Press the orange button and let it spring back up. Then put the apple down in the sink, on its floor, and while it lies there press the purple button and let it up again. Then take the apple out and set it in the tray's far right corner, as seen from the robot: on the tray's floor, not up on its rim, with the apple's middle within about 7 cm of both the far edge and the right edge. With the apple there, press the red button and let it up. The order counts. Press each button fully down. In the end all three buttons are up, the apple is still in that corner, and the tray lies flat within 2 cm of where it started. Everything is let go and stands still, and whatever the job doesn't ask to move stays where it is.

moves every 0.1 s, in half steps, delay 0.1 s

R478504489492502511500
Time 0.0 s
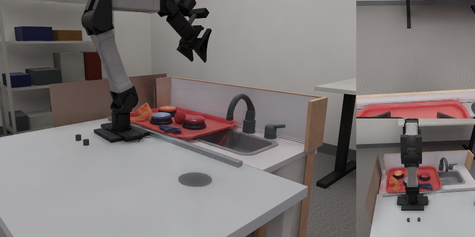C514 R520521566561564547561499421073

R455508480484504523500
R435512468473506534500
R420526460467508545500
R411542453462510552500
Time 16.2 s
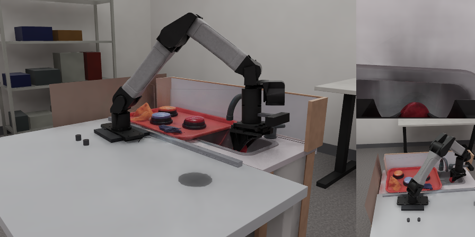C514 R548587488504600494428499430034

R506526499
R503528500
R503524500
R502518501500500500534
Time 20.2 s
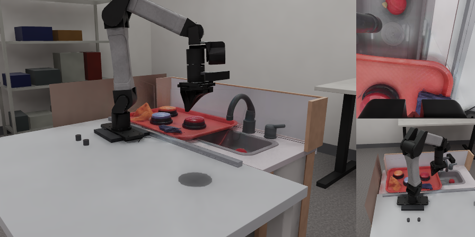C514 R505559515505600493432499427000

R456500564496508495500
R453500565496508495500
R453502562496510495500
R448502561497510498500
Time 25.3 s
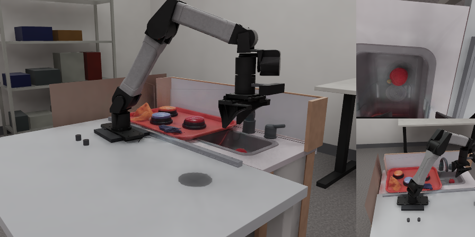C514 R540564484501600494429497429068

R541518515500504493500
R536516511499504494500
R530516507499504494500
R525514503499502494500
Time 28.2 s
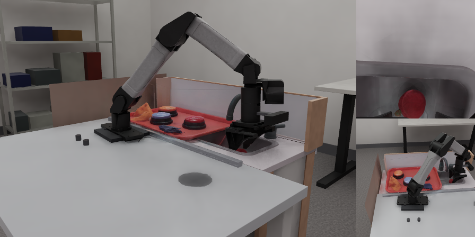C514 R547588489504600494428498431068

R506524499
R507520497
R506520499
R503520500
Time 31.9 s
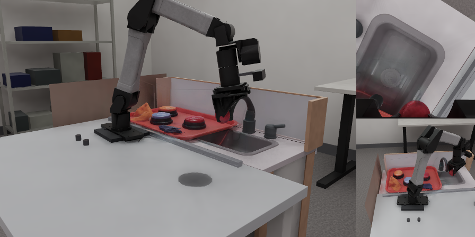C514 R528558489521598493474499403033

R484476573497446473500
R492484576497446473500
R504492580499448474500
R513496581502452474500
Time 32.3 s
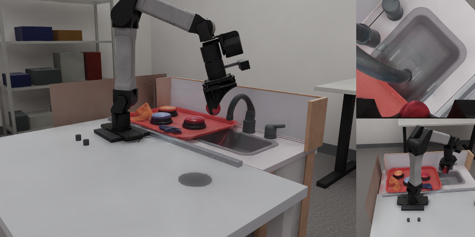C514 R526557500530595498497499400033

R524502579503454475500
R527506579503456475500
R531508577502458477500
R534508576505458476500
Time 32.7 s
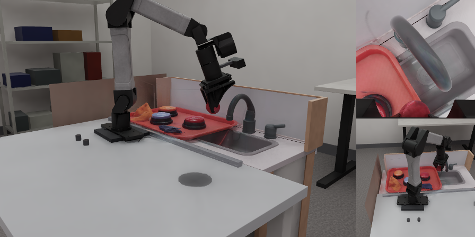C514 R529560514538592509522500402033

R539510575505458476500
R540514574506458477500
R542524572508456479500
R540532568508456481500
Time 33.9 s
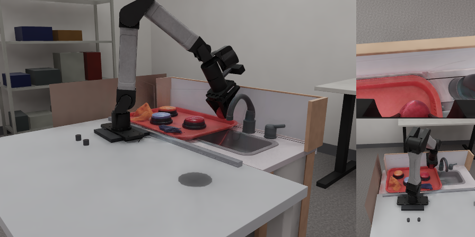C514 R541570534545582534560500420033

R503524512502488497500
R502522511502490497500
R502522511501490498500
R500522510501490498500
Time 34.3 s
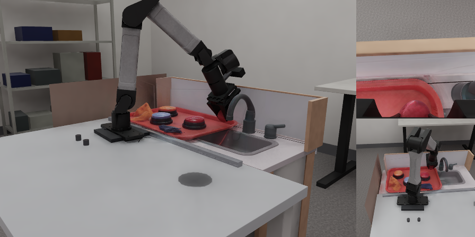C514 R542572535545582535562500422033

R499516509501492498526
R495512506501492498526
R495506506501494498517
R494506505500494500500
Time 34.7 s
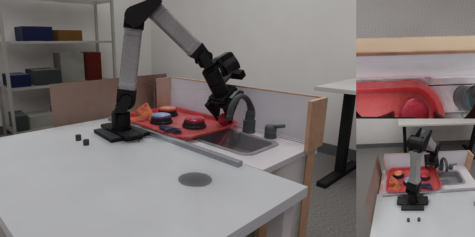C514 R542574535545581536563499422060

R494506505
R492506504
R493506503
R493506503
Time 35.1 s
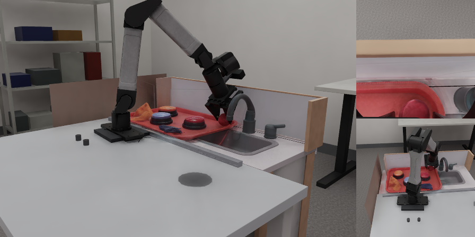C514 R542574536545581537565499424059

R497504500
hold
hold
hold
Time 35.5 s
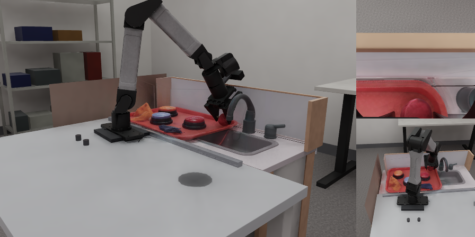C514 R541575536544582537565499424059

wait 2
R488468489
R476436478
R461408472496500505500
R456388468493500507500
R444400475486502512495
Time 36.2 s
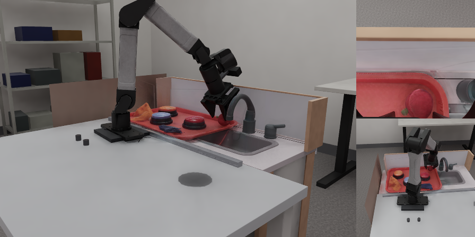C514 R537566534542583537566500425059

R424426479480502520495
R400462482476504530490
R389482486474504533490
R398504488473506530495
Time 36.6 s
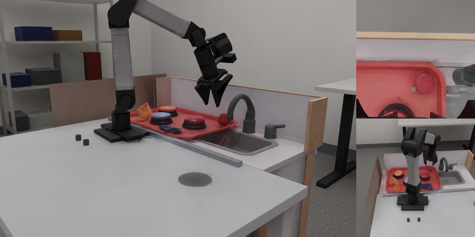C514 R525558533531590530568501426040

R408518488473508527490
R432540485476510522490
R454552482481510516490
R478548482487510508490
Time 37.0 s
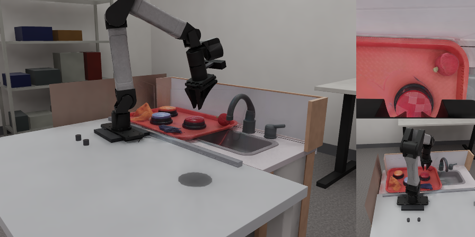C514 R515563533521595522568502427032

R497544488492510501490
R507540493495508496493
R512538497497506493492
R511528498499506494495
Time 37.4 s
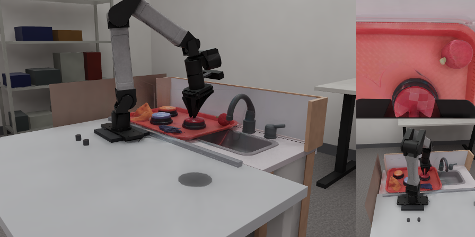C514 R514570532520596518567500425000

R507522497
R506522499498504499496
R499522504502504501495
R503494502
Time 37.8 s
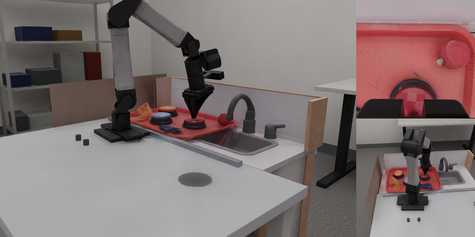C514 R514570532521596518566500425000

R501468498
R501440498500506500500
R500414497501508498500
R494398495502512497540
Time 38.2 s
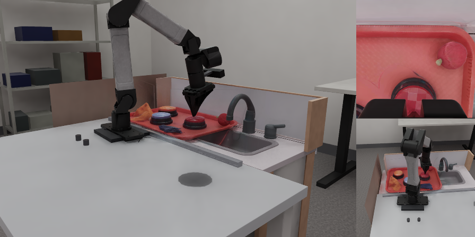C514 R515565532520596517566500425000

R486388492504514495540
R475392490502516497540
R468398487501516498540
R471432486502514501527
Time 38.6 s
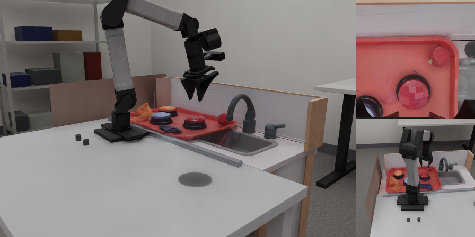C514 R514550532525595519563499422062

R475458487500512503512
R483480490499510502500
R490484490499508502500
R496482492500508497500
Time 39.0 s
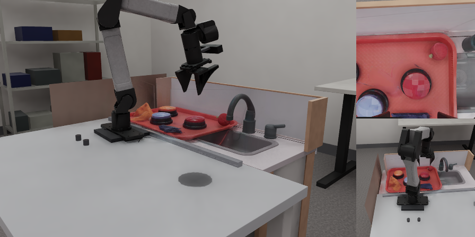C514 R512547532523596518562500421074

R497482493500508497500
R500482493501506496500
R502484494501504496500
R504490495
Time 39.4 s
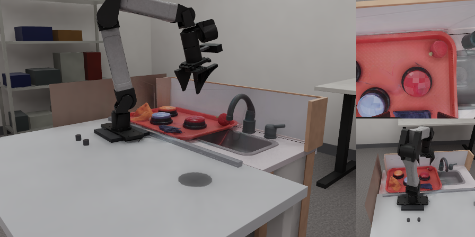C514 R511545531524595518560500420074

R502496497
R501502498
hold
hold
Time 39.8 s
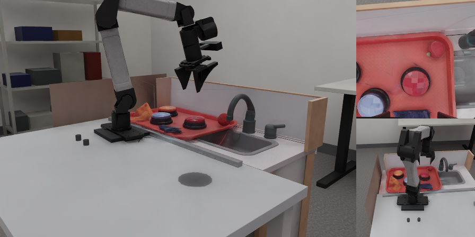C514 R511544531525595518559500419074

hold
hold
hold
hold
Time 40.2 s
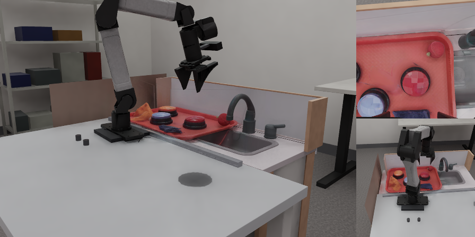C514 R511544531525595518559500419074

hold
hold
hold
hold
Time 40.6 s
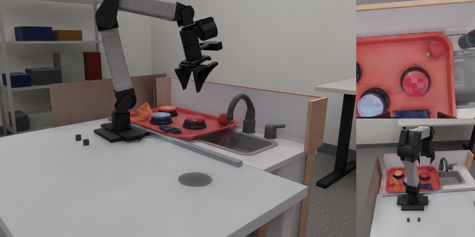C514 R511544531525595518559500419074

hold
hold
hold
hold
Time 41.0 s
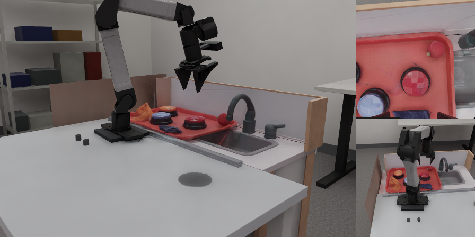C514 R511544531525595518559500419074

done
